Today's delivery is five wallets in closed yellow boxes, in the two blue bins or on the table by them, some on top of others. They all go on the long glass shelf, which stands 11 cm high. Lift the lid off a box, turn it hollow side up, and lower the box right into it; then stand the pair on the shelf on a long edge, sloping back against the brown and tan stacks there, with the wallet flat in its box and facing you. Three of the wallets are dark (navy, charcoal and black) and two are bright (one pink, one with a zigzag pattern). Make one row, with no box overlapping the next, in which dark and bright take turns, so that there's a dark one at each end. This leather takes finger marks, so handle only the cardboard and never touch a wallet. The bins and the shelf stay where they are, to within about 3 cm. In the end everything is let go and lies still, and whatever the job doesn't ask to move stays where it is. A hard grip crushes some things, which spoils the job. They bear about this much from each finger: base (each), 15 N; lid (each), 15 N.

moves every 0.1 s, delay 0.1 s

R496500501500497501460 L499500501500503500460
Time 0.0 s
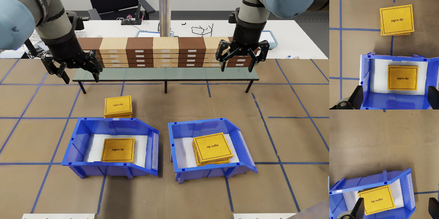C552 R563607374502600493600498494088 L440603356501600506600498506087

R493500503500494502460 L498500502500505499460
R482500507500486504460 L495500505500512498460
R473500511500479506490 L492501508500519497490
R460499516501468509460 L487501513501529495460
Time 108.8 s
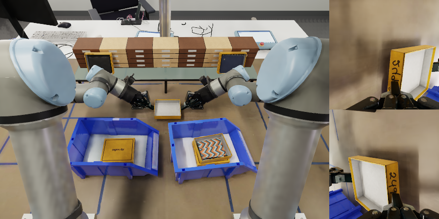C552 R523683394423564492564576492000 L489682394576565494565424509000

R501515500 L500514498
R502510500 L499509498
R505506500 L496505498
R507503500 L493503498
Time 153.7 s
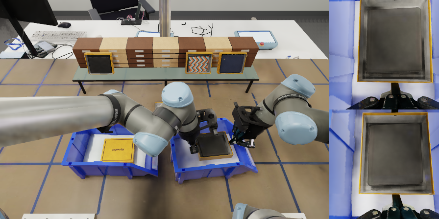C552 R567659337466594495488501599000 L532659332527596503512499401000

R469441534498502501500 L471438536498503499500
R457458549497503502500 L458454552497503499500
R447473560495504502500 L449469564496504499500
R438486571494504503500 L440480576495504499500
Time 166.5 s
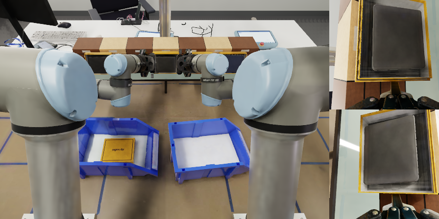C552 R522648442466556576500419559000 L486648441534556576501581441000

R501501501 L499501502
R503501500 L497501501
R503496494 L497496495
R503491489 L497491489
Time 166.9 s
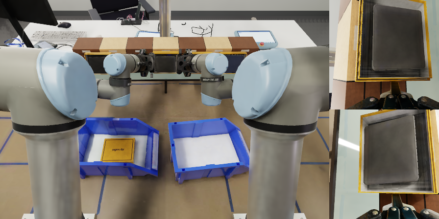C552 R522648442466556576500420559000 L486648442535555575501580441000

R503479475 L497480476
R503468463 L498469464
R499459446499500498500 L494460447499500501500
R495453432499499497500 L491454432498500501500
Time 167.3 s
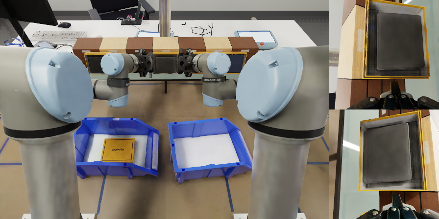C552 R523643436466556575500420560000 L485643435535556575500580441000

R486453419497494493500 L483454419494499501500
R480456409496490489500 L476457409490498501500
R470466405494482483500 L466468404485497502500
R464476403493476479500 L458478402480496503500
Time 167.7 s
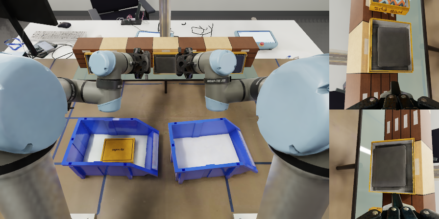C552 R519632417465560572492422561000 L481632416534560572500577436000

R456485401491468475500 L450488398475495504500
R451492398490462472500 L443495395471495504500
R446495395489456472500 L438499390467495505500
R443497392489451473500 L435500385465495505500
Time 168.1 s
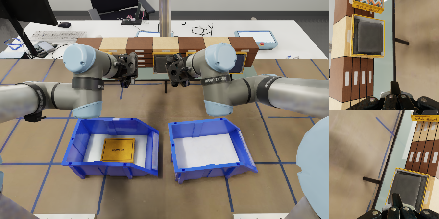C552 R507629393462573557459432560000 L468629392529575559501562421000

R442498392489448476500 L435501383464495506500
R441496393490445480500 L435500382463496506500
R443498398490446485500 L439501386464496506500
R445499402491447489500 L441501391465497506500
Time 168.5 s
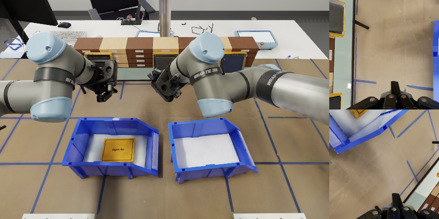C552 R493629368458585531424448540000 L452629365523591535502536407000

R451508413492452493500 L448509402469498505500
R455518422493457496500 L454516413472498505500
R464533437495465498500 L464532429477499504500
R471547450496472499500 L472545443482499503500
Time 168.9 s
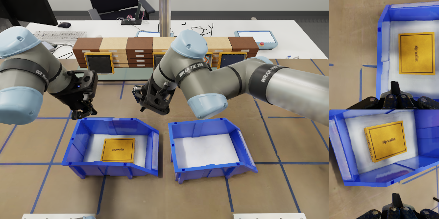C552 R480631348455589508411455511000 L440632342518598511503511401000

R481561466497481500500 L481560461487500502500
R489572477498488500500 L488570475492500501500
R494577487499494500500 L493575486496500501500
R498579493499497500500 L496578492
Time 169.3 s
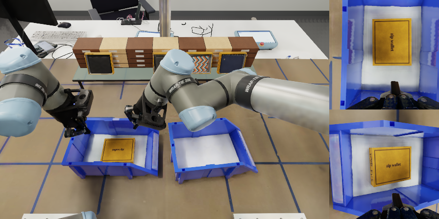C552 R476646340455589500411455498000 L436646333516599501503501400000

R500573496 L498572496
R500567498 L499567498
R501553498 L499552499
R501541499 L499540499
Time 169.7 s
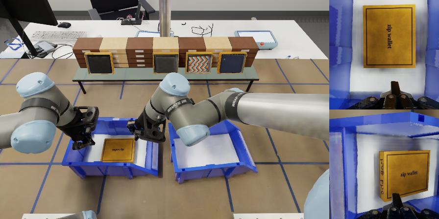C552 R475663339455589499411455497000 L435663333516599501503500400000

R501526499 L499526499
R501516499 L499515499
R501509499 L499508499
R501505499 L499504500
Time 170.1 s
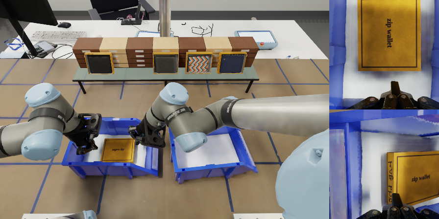C552 R475669339455589499411455497000 L435669333516599501503500400000

R501503499 L499502500
hold
hold
hold
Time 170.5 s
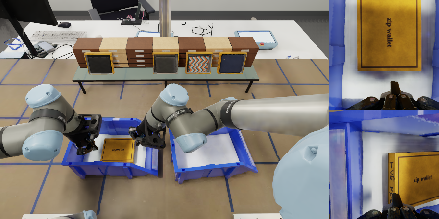C552 R475670339455589498411455497000 L435670333516599501503500400000

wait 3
R500502501 L501503500
R500505501 L501505499
R500509501 L501509500
R501512501 L501512500
R501514500 L501514500
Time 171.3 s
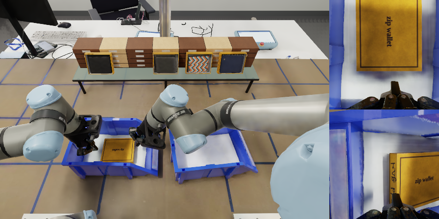C552 R475671339455589498411455497000 L435671332515599501503500400000

R501512500 L501512500
R500513500 L501513500
R500513500 L501513500
R500513500 L501513500
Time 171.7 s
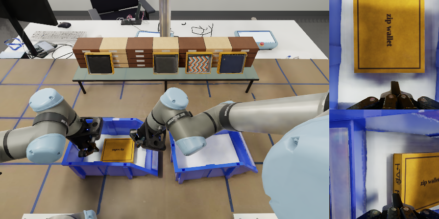C552 R476674339455589498411455497000 L435674333515599501503500400000

R498511500 L503511500
R496508500 L504508500
R494505500 L506505500
R492503500 L508503500
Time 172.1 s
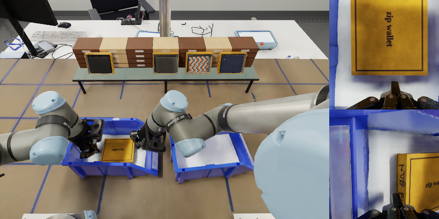C552 R475677339455589498411455497000 L436677333515599501503500400000

R493501501 L507502500
R494500501 L506501500
R496500501 L504500500
R497499501 L503500500
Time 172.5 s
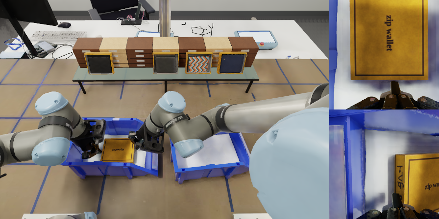C552 R474677339455589498411455497000 L437677332515599501503500400000

R498499501
hold
hold
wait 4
R499497499 L500496500
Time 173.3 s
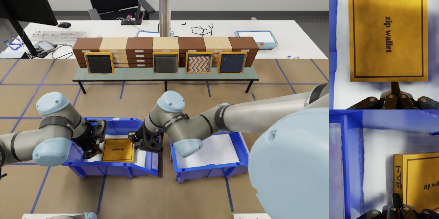C552 R474677339455589499411455497000 L437677332515599501503500400000

R499493499 L500493500
R500484499 L500484500
R500474499 L500475500
R500462499 L500463500500502499500
R500453499 L500454500501504498500
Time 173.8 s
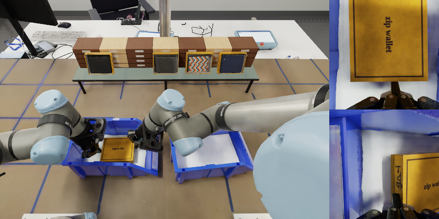C552 R474673339455589498411455498000 L437673332515599500503500400000

R500444499 L500445502502514496500
R499438499 L500439503504523494500
R500433500 L500435505508536492500
R500431500 L500433506511547490500
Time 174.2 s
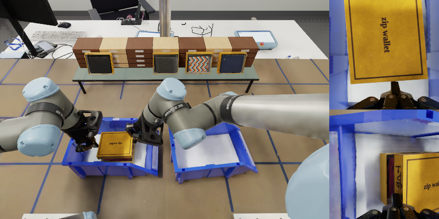C552 R474660339455589498411455497000 L437660333519598500490502401000

R502432503 L502434511516558487500
R504433506 L505436515519566486500
R509440513 L510442523523570485500
R513446519 L515448529526572484500
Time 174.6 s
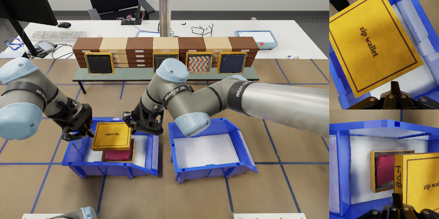C552 R474645340455589498411455498000 L438645336529596501445517418000

R519457528 L522459537527568485500
R523467535 L527468543528564485500
R528478542 L533479550525555487500
R532486548 L537487554523546489500
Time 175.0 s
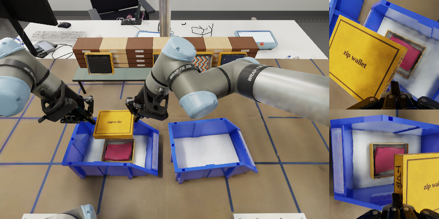C552 R479635347455590498411455498000 L443636345542591501415539465000

R537492555 L541493559517533492500
R540496559 L543496563512522495500
R543498564 L546498566507513497500
R545499567 L548499569504508498500
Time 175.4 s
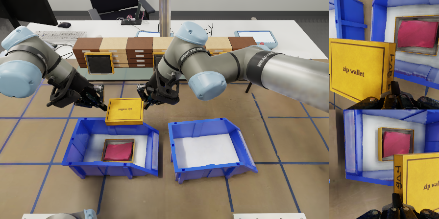C552 R488633361455589499411455497000 L453634359548588501412548494000

R547500570500501502500 L549499571502504497500
R548500572500501504500 L550500573501502496500
R548500572500501507500 L550500573501501493500
R548500572500501510500 L550500573501501491500
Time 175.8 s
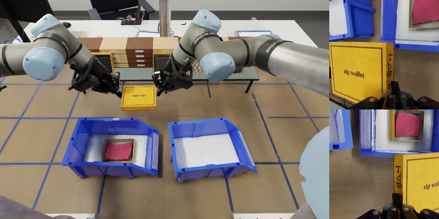C552 R499633377454589499411454498000 L464634376550587501413550498000

R547500570500501513500 L549500571501501488500
R545501568500500516500 L547500569500501486500
R542501563500500518500 L545500564500501484500
R540501560500500520500 L542499561500501482500
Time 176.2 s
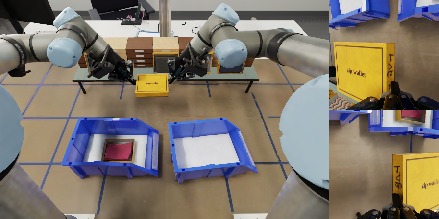C552 R510633394444583499417444498000 L476634393558581501419558499000

R536501553499500520500 L538499554500500482500
R532501548499501520500 L534499549501500482500
R527501541499501518500 L529499542501500484500
R523501535500501516500 L524499535501500486500
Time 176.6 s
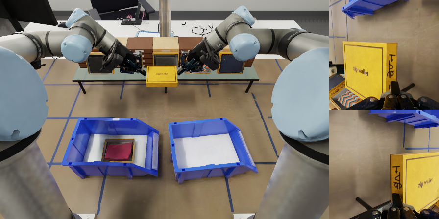C552 R519634407432573499427432499000 L485634405569572501428569499000

R517501526500500513500 L518499526500500489500
R512500519500500510500 L513499519500500491500
R508500512500500506500 L509500512500500494500
R504500506500500504500 L505500507500501496500
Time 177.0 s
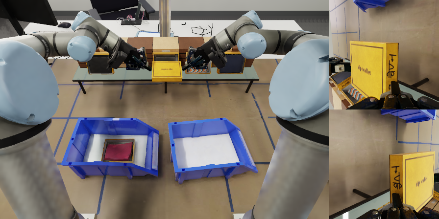C552 R523634413425566499434425499000 L489634411575566501434575498000

R502500503 L503500504
L501499503
hold
hold
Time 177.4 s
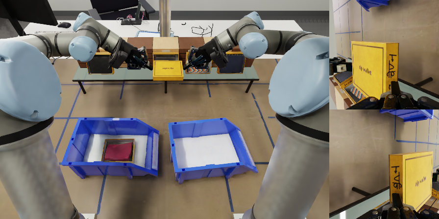C552 R523634414424565499435424499000 L490634412576564500436576499000

hold
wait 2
R500499500500500502500 L500499500501500498500
R500499500500500504500 L500499500501500497500
R500500500500500509500 L500500500501500492500
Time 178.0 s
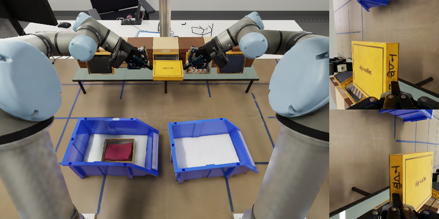C552 R524634414423564499436423499000 L490634413577564500436577499000

R500500500500500513500 L500500500500500488500
R500501499499500518500 L500500500500500482500
R500501500499500521500 L500501501500500478500
R499501499499500524500 L500501500500500476500
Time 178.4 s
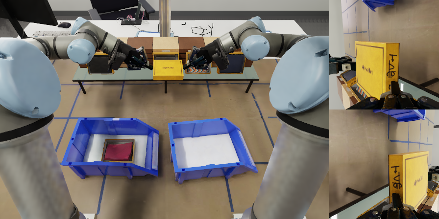C552 R523634414417555499445417499000 L490634413583555500445583499000

R499501500499500525500 L500501501500499475500
R499502499496502524500 L500501500497498476500
R499501499492504523500 L500501500493496477500
R499501499484507518500 L500501500485494482500
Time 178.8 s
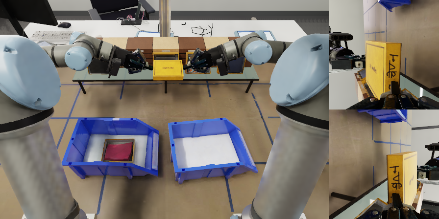C552 R523634414407537498463407501000 L490634412593537500463593498000

R500501499476509513500 L500501500477492486500
R500501500466511508500 L499500500466489491500
R500501500457513504500 L499500500457487494500
R500501500447515501500 L499500500447485497500
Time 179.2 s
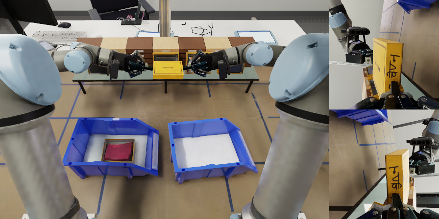C552 R523634413404527499473407524000 L490634412596527501474593476000

R500500500439517500500 L499500500439483498500
R500500500431519499500 L500500500431481498500
R500500500425520499500 L500500501425479498500
R499500500419522499500 L501500501419478498500
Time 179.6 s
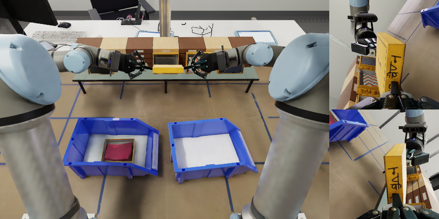C552 R523634413404526499480432570000 L490634412597526501482568429000

R499500500415523498500 L501500500416477498500
R499500500413524498500 L500500500413476498500
R500500500410524498500 L500500500411476498500
R500500500409524498500 L500500500410476498500
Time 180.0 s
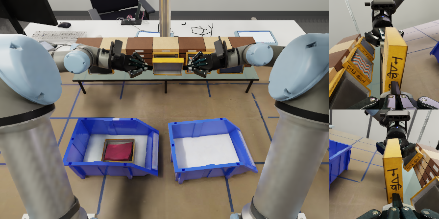C552 R523634414404526499496491600000 L490634413597526501499508400000

R501500499408525498500 L499500500409476498500
R500500499410524498500 L499500500411476498500
R500500499413524498500 L500500500413477499500
R500502498418522498500 L500501499419478499500
